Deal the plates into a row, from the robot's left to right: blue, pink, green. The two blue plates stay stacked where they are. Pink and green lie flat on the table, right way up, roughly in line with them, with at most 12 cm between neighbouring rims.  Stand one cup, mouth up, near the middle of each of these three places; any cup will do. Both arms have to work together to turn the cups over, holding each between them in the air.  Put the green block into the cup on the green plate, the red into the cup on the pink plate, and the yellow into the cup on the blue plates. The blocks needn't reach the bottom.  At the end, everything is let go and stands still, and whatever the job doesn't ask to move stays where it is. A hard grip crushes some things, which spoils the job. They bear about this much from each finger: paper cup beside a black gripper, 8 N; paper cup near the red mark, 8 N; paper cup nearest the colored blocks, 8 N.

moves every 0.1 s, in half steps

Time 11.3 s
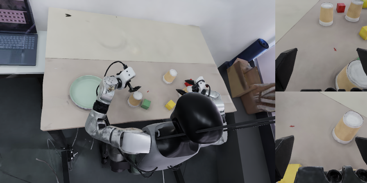C558 R612667364439551561568495573083e647656294 L551667361582533547550499413083e505666298

R497514475494502497473 L469500502495490503460
R495528451487504494473 L439498506491482509460
R491532436485504492485 L418498507486474510463
R485528433485502492500 L416496507484474510481
R487528436485502492500 L418496507485474508492
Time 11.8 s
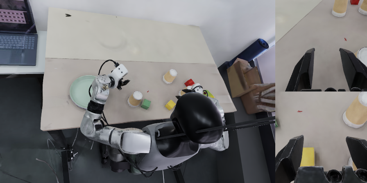C558 R612674352444560556570498572057e647656287 L537667362571543555562497422034e501662296

R488526442487502492500 L417498505485472508500
R489524446489504494500 L417496505487472508500
R490522454489504494500 L421496503487474508500
R492512471492502497500 L419502499487472508500
R496506487 L416506496487468508500
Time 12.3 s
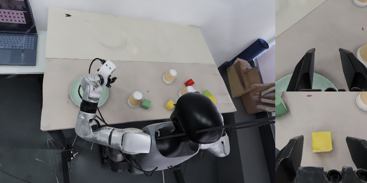C558 R610678343448567553571500570057e646657281 L521668362557553563576494436033e497657294

R499504494 L426504496489472509500
R499502496e505488493 L424510492489468509500
R499502496e505486493 L417514486488464511500
R496502497 L429512486491470509500
R496500497 L430510484491468509500
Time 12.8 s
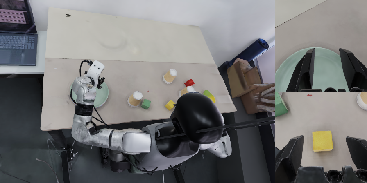C558 R610678343448567553572500570057e647655281 L506671360540562568588494454033e495655290

L424516479491464509500
R499502496 L436512481493470509500
L434510479492468511500
L429514476490464511500
L436514479493470509500
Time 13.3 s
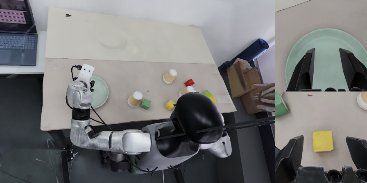C558 R610678343448567553572500570057e647655281 L493675355520569570597497475033e494655286

Re507486495 L442512480493472509500
Re507484495 L444512480493474509500
L444514478493474509500
L452512481493478507500
L460508484495480505500
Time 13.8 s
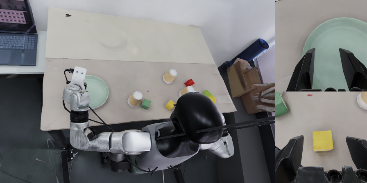C558 R610678343448567553571500570057e648653280 L484678352506572569600501491033e494655285

L465508487495484503500
L469506488495486503500
L473506488495488505500
L473506488495488505500
Re505488497 L473506488497488506500
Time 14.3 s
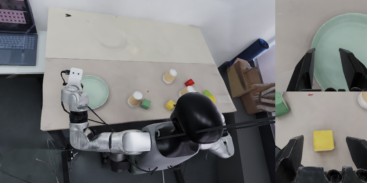C558 R610679343448567553571501570057e648653280 L480679351500574567600502498033e494656284

Re505486497 L475506489497488504500
L481504491497490504500
L487500494498494502500
L491500495
L490498497
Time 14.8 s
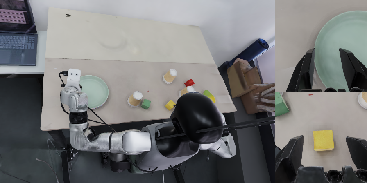C558 R610679343448567553571501570057e648651280 L479680350497575566600503502033e495656284

L490496497
L490496497
L490496497
L490496497
L490496497
L490496497
L490496497
L492498497
L492498497
L494498497
L492498497
L494498497
L494498497
L494498497
L494498497
L494498497
L494498497
L494498497
L494498497
L494498497
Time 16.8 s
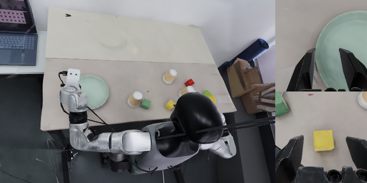C558 R610679343448567553571501570057e648652280 L478680350496575566600503503033e494656284

L496500497
hold
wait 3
R495516505500496500500
R490532511500492500500
R488550514500492500500
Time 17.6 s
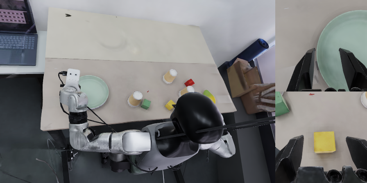C558 R609682344446567551570502572057e648652281 L477680349495575566600504503033e494656284

R488560512500492498500
R491556509
R493550505
R495540503
R495532503
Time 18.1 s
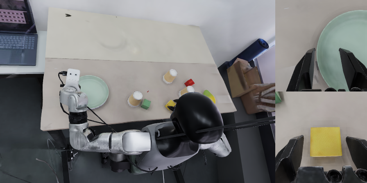C558 R607692345445567550568502573057e647656282 L477680349495575566600504503033e494656284

R496518501
R496508499
R498500502502500500464
R498500502502500500464
R498500502502500500477
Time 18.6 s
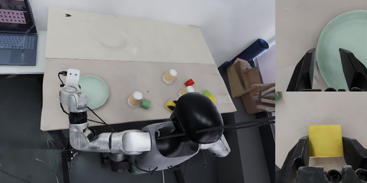C558 R607694345445567550568502573039e646657282 L477680349495575566600504503033e494656284

R498500500502498500482
R498500500502498500482
R498500500502498498482
R496468499
R496434499
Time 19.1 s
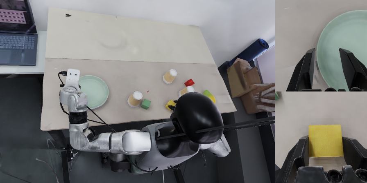C558 R607692346445567550568501573039e647656283 L477680349495575566600504503033e494656284

R492394497
R488376496
R456386486500488502490
R427406476498478502490
R414454466496472501490
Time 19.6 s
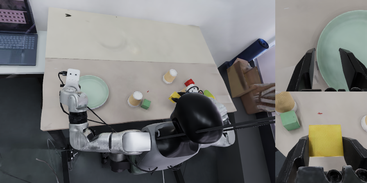C558 R599667345441565548561498579039e649649293 L477680349495575566600504503033e494656284

R417494460492472499490e497476554
R418516462490474499490e493480548
R441512474494482501490
R441512476494482503490
R437516477496480499490
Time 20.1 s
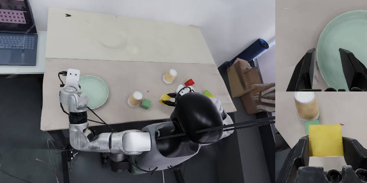C558 R584668340434566536547499588039e647646304 L477680349495575566600504503033e494656284

R419516473496474501490
R443518476494484501490
R445520476494484499490
R437518477496480497490
R421516473496474499490
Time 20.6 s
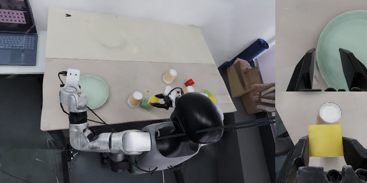C558 R568669335428565525532499595039e639649317 L477680349495575566600504503033e494656284

R450520479495484495490
R450522481497484495490
R438518481499480496490
R422516479500474498490
R451516491503484494490
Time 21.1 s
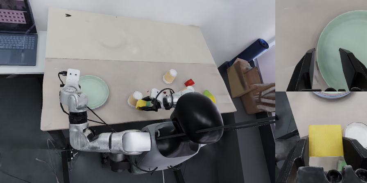C558 R554672330426566510517503599039e626653327 L477680349495575566600504503033e494656284

R449514491505484497490
R439512488505480497490
R422512483504476499490
R447512491505484497490
R447512491504484499490
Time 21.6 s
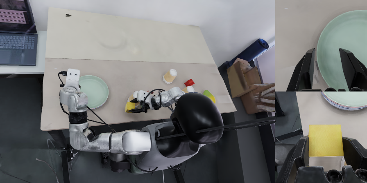C558 R542676327426567501504503600039e613655331 L477680349495575566600504503033e494656284

R435510487504480501490
R416508480504474503490
R441504490506484501490
R443508492506484501490
R433512485506480501490
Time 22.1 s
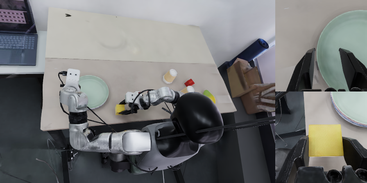C558 R529679323427568490490503599039e602654332 L477680349495575566600504503033e494656284

R416514480506474503490
R445508490506482503490
R462524501506490501490
R466532495506490503490
R462536495506488503490
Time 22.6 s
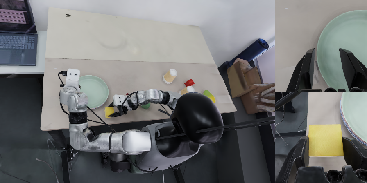C558 R518685321428568483480503598039e593653332 L477680349495575566600504503033e494656284

R473524494506490503490
R482520498506494503490
R488518496504496503490
R491516495504496503490
R491512495505496505490
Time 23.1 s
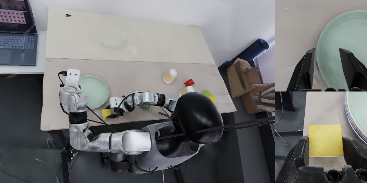C558 R517692321429568482478503598039e592655330 L477680349495575566600504503033e494656284

R491508495505494505490
R491502495505494505490
R491502495504496503490
R491504493504496503490
R491504493504496503490
